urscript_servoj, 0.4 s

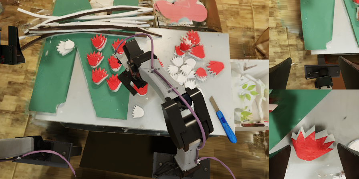R joints 32 114 80 -47 -3 -16, 314 -86 19, 11 12 -99, 75 -66 0, 87. L joints 11 86 110 -88 5 10, 272 324 296, 44 0 -90, 0 -100 0, 87. Camera 51 -84 840, 28 3 -96, 11 -99 0
servoj([0.5606, 1.9924, 1.3980, -0.8181, -0.0447, -0.2796]) # right
rq_move(0) # right
servoj([0.1950, 1.4956, 1.9155, -1.5381, 0.0880, 0.1720]) # left
rq_move(0) # left

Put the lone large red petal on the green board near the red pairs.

servoj([0.5596, 2.0006, 1.3994, -0.8203, -0.0476, -0.2792]) # right
rq_move(17) # right
